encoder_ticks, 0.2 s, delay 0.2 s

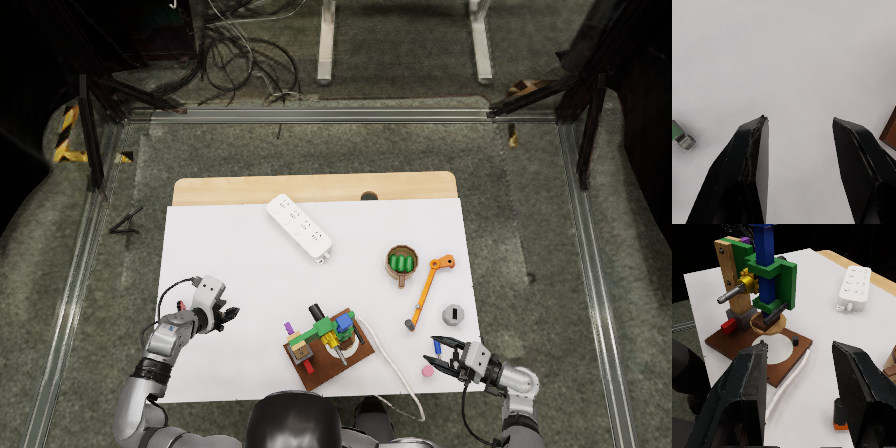R joints 5 -67 24 26 70 -41 76, 195 -233 218, 43 87 -23, 89 -45 -2, 36. L joints -32 65 -27 6 -56 49 -22, 311 200 133, 44 -42 -80, -48 -86 19, 35. Camera 65 -42 1196, 38 0 -92, -3 -100 -1
2100,1286,2320,2342,2841,1579,2915,36,1684,2787,1745,2121,1415,2602,1798,35

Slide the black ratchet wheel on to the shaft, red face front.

2106,1278,2312,2350,2847,1573,2916,37,1686,2783,1836,2187,1303,2743,2001,35
